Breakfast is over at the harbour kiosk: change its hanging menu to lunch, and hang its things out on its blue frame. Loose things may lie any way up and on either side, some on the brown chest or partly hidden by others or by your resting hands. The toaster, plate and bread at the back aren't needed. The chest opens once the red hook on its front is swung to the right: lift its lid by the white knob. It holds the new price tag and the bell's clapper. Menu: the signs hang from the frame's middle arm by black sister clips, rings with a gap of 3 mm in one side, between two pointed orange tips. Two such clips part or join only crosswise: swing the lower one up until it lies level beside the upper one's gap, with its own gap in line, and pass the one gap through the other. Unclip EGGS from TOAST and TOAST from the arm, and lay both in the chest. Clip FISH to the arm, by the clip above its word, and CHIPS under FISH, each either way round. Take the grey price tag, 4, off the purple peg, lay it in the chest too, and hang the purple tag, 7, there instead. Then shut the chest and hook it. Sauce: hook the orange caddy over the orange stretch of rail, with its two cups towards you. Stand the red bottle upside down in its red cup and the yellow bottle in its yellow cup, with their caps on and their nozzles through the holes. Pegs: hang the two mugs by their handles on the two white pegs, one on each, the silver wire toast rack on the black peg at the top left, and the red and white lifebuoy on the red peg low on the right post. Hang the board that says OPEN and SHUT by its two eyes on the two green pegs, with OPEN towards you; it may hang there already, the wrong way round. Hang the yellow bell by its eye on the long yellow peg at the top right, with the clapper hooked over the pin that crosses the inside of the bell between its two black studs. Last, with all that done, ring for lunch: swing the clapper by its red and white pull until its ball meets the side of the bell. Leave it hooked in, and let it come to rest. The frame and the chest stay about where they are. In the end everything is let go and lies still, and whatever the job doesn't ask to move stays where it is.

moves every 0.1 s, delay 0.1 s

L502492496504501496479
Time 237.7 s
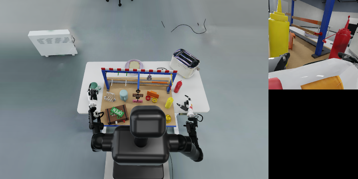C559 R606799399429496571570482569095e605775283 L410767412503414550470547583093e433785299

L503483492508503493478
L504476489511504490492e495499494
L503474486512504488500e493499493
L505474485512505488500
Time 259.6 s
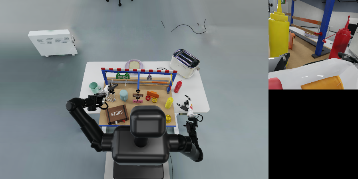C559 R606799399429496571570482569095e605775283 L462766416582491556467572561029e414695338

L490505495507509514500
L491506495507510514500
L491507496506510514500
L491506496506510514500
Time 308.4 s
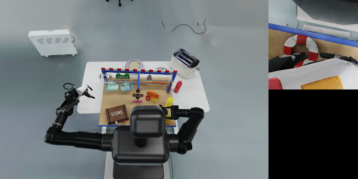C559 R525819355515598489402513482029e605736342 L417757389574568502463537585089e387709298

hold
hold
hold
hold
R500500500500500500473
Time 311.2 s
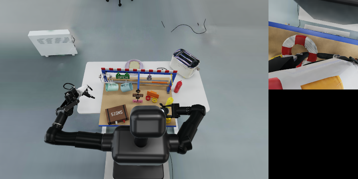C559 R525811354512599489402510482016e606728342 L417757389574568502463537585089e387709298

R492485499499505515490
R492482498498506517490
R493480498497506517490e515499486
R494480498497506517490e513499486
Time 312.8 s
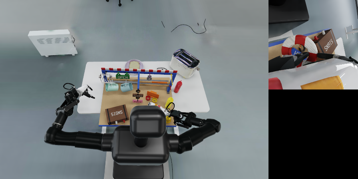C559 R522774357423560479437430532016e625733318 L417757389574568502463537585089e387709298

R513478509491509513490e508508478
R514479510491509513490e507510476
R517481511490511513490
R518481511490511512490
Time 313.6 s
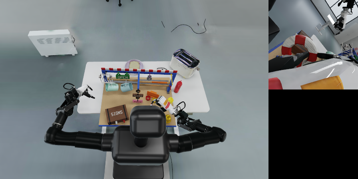C559 R536755368403523495479428566016e629733305 L417757389574568502463537585089e387709298

R523488515490511511490
R524488516491511511490
R525490517491512511490e501504484
R525491517491512511490e501507483
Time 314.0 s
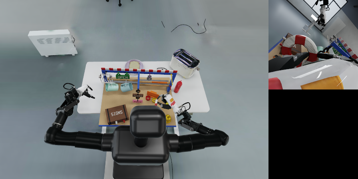C559 R546750375401507509503436577016e630732300 L417757389574568502463537585089e387709298

R527495517490512512490
R527496517490512511490
R527497517491512511490
R527498517491512511490e499509488
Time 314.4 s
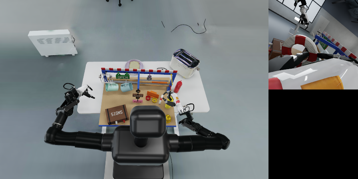C559 R557747383404492527527451583016e630734295 L417757389574568502463537585089e387709298

R528501517491512511490e498513487
R528503517491512511490
R528506517491512511490
R528507517491513511490
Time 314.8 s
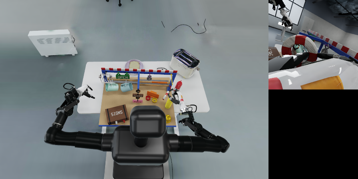C559 R567747390411483542545465582016e630737292 L417757389574568502463537585089e387709298

R528511517491513511490e495520493
R527512516491513511490e493525492
R528515515491513512490
R528517514492513512490
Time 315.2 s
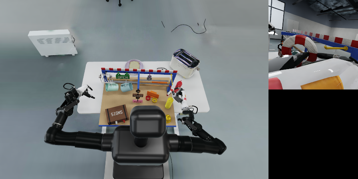C559 R578752397424477560564485575016e628744290 L417757389574568502463537585089e387709298

R527520514492513511490
R525521514492513511490e482538496
R524524512492513511490
R524527511491513512490
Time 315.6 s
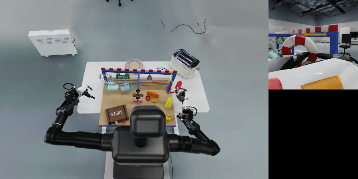C559 R589761403443474578579507561016e622757290 L417757389574568502463537585089e387709298

R515517506495508507490
R512518506496508507490e478526500
R516526508494511508490e471532503
R512523506494508508490
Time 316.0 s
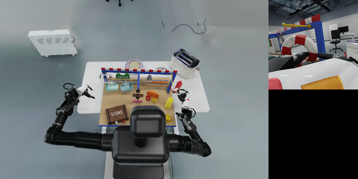C559 R596770407457476587585521548016e613768290 L417757389574568502463537585089e387709298

R511522505495508507490
R514529506494510508490e471524506
R511528505494509507490
R505528507495508507490
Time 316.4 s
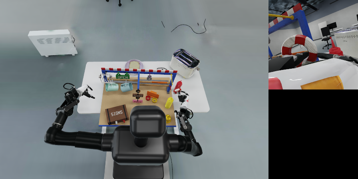C559 R600780409470480593587533536016e603777292 L417757389574568502463537585089e387709298

R503532509496508508490
R501531508497507508490
R493522509501504506490e467515507
R485515511504501505490e466513506
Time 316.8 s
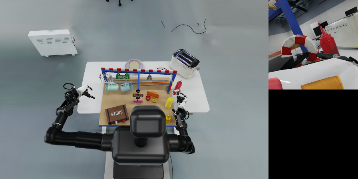C559 R600791412480480596587542527016e593782296 L417757389574568502463537585089e387709298

R483514510503500505490
R488511508503500504490
R492508506502500503490
R494507504501500502490
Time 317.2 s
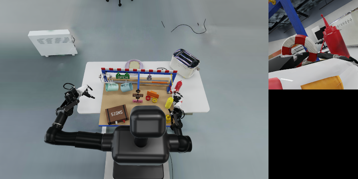C559 R594795416481474595584545529016e584785298 L417757389574568502463537585089e387709298

R494506504501500502490
R494506504501500502490
R494505504
R495505504501500502490
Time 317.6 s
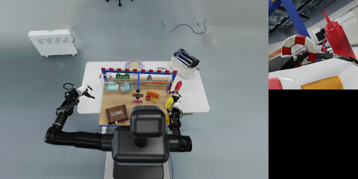C559 R592796417481472594583546530016e582786299 L417757389574568502463537585089e387709298

R495505503502499502490
R495506503
R497505501
R499502501
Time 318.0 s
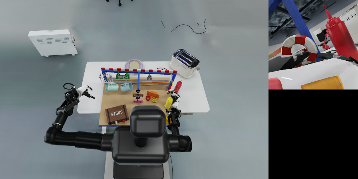C559 R590798419481470594582547532016e580786300 L417757389574568502463537585089e387709298

hold
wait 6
R500500506495499499490
R501500513489498497490
R502496518491498496490
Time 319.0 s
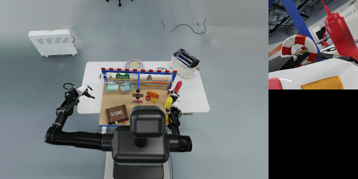C559 R590799421479479596582549529016e581785303 L417757389574568502463537585089e387709298

R502495518496499497490
R501498510
R501501508
R501504508
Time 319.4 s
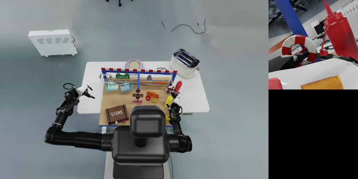C559 R591799426478483596584548528016e584783309 L417757389574568502463537585089e387709298

R500503507
R500504504
R500506501
R500507500
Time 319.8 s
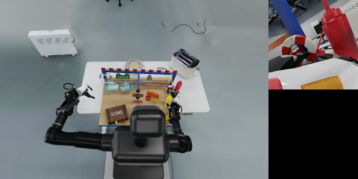C559 R591800428478483596584547528016e583783311 L417757389574568502463537585089e387709298

R500507500
R501505499
R500502499
hold
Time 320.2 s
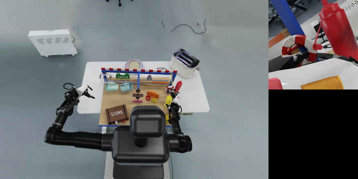C559 R591802428478482596584547528016e582783311 L417757389574568502463537585089e387709298

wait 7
R500500500500500500528
R500500500500500500528
R500500500500500500517
R500500500499500500505
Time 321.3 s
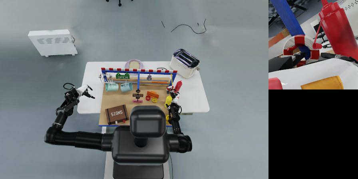C559 R591802428478483596584547528032e582783311 L417757389574568502463537585089e387709298

hold
hold
hold
hold
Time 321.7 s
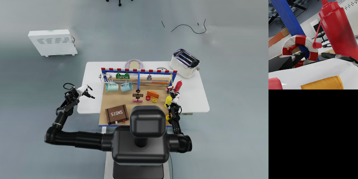C559 R591802428478483596583548527033e582783311 L417757389574568502463537585089e387709298

hold
hold
hold
hold
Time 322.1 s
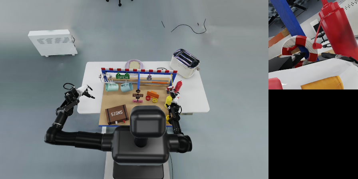C559 R591802428478483596584548527033e582783311 L417757389574568502463537585089e387709298

hold
hold
hold
hold
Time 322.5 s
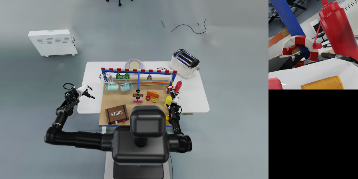C559 R591802428478483596584548527033e583783311 L417757389574568502463537585089e387709298

hold
hold
hold
hold
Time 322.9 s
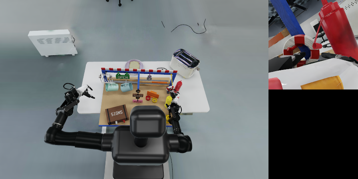C559 R591802428478483596584548527033e583783311 L417757389574568502463537585089e387709298

hold
hold
hold
hold
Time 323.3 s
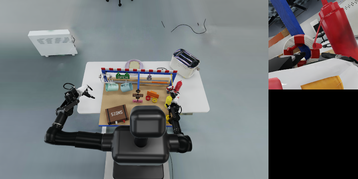C559 R591802428478483596584548527033e583783311 L417757389574568502463537585089e387709298

hold
hold
hold
hold
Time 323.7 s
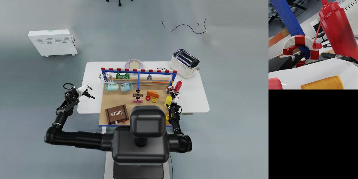C559 R591802428478483596584548527033e583783311 L417757389574568502463537585089e387709298

hold
hold
hold
hold
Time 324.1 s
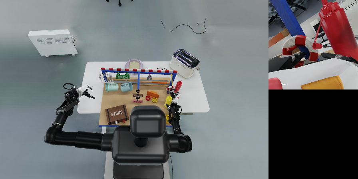C559 R591802428478483596584548527033e583783311 L417757389574568502463537585089e387709298

hold
hold
hold
hold
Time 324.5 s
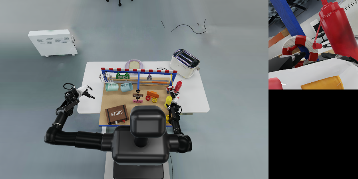C559 R591802428478483596584548527033e583783311 L417757389574568502463537585089e387709298

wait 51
R501500497
R501500493
R501502490
R501503490
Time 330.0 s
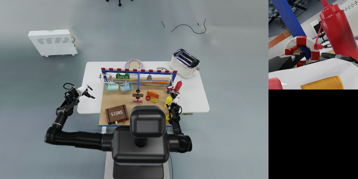C559 R591802426478483596583548528033e583783309 L417757389574568502463537585090e387709298

R501503490
R501502490
R500502494
R500502494
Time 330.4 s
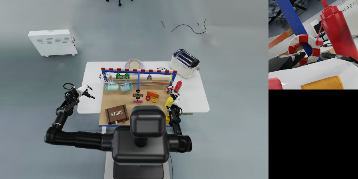C559 R591802423478483596583548528033e584784306 L417757389574568502463537585090e387709298

R500502493
R501503493
R501502493
R501502492
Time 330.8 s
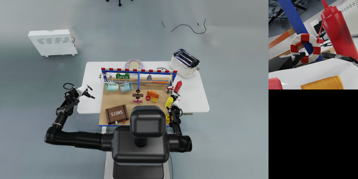C559 R591802421478483596583548528033e584784304 L417757389574568502463537585090e387709298

R501502494e495503493
R501502496e495502496
R499502498
R499502499
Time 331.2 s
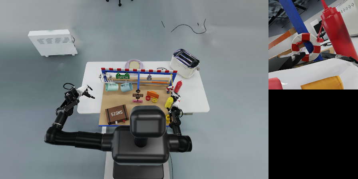C559 R591802419478483596584547527033e583785302 L417757389574568502463537585090e387709298

hold
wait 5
R507488497500500500535
R513476494500500500535
R513467491502499498518
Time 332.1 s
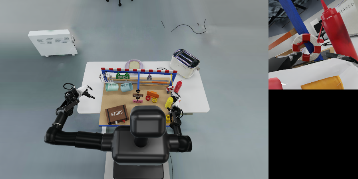C559 R592800418478484596583548527056e585785301 L417757389574568502463537585090e387709298

R509467489502497496505
R502466484503492492500
R496464481504488488500
R494467479504487486500
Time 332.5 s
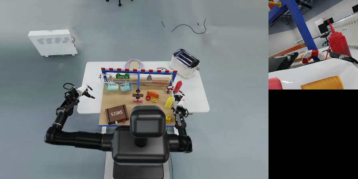C559 R595786413468482593584540536065e593782296 L417757389574568502463537585090e387709298

R493468480503487486500e521489478
R492471480503487486500e522486480
R492473481503487486500
R492477482502486486500
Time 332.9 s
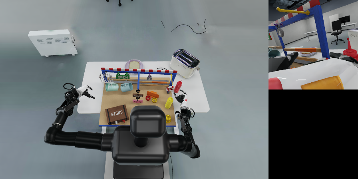C559 R591773405448486584582521554065e603776288 L417757389574568502463537585090e387709298

R492477482502486485500
R492480483501487485500e531468487
R491482484501487485500e531464489
R490486485500487485500
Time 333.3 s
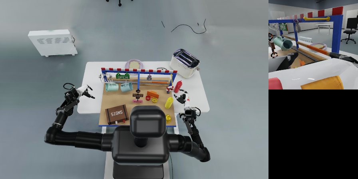C559 R587763397429499570570500571065e615765282 L417757389574568502463537585090e387709298

R490487485500488485500
R489489486500488485500
R489491487500487485500e519464496
R489493488500487485500e518462498
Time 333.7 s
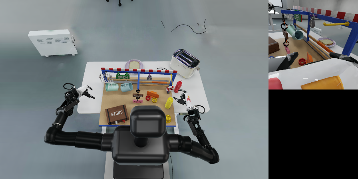C559 R583759391419515556554487583065e623753279 L417757389574568502463537585090e387709298

R489495488499488484500
R488497489499488484500
R488497491500488484500
R488500492500488484500
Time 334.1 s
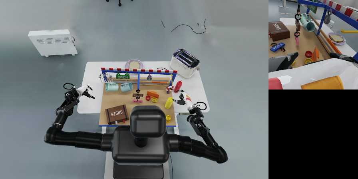C559 R579758387416532543537478590065e627742279 L417757389574568502463537585090e387709298

R488501492500489484500
R488503493499489484500
R487503494500489483500e506474513
R486505496500489483500
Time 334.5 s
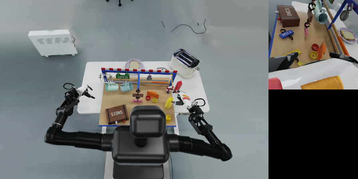C559 R574759384421555528514471595065e630733283 L417757389574568502463537585090e387709298

R485507497500489483500
R486508499500490483500
R486509500500490483500
R485510502501490483500
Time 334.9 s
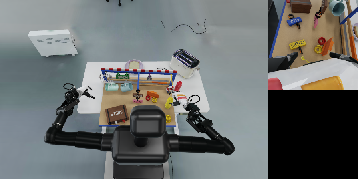C559 R569764383435574516492472596065e631728291 L417757389574568502463537585090e387709298

R484511503501491483500
R483513505501491483500
R482514506502491484500
R483517508502492484500
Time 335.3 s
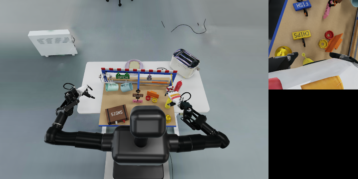C559 R563771384454588510473475593065e629736302 L417757389574568502463537585090e387709298

R484520510502493483500
R483523512502493483500
R482525513501493483500
R483527515501494483500
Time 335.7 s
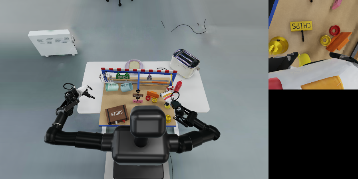C559 R558780388475596509460481590065e624744313 L417757389574568502463537585090e387709298

R483527516502494484500
R488519511501496489500
R490519511501497490500e480518514
R490524516503497487500e476521515
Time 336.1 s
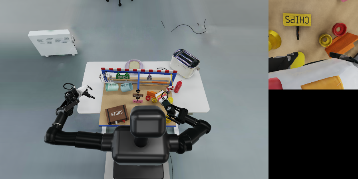C559 R553790393495599511451488586065e615751324 L417757389574568502463537585090e387709298

R487527512501497489500
R489523512501497490500
R491520513501498491500
R492518512501498493500
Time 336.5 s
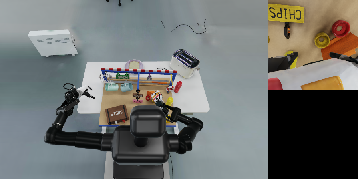C559 R549801399511598513446495584065e607756330 L417757389574568502463537585090e387709298

R494514510501498494500e486507507
R496508506501499496500e491506503
R497508504500500498500
R498508505500500497500
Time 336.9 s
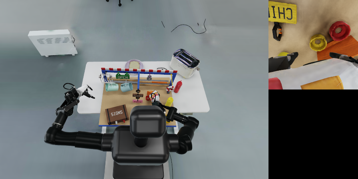C559 R547807402519597515444498583065e601759333 L417757389574568502463537585090e387709298

R497506505501499497500
R497505505
R497505504501499498500
R497504504
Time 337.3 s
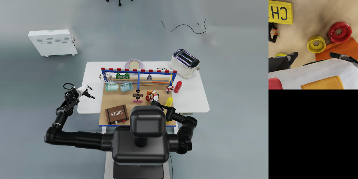C559 R546809404522596516444500583065e599759334 L417757389574568502463537585090e387709298

R497504505501500498500
R499502504
R499500502e499495505
R499499502e500495504
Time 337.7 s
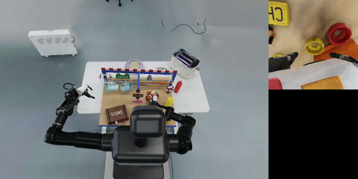C559 R545811405523596516444500583065e597760335 L417757389574568502463537585090e387709298

R501498502
R501498501
hold
hold
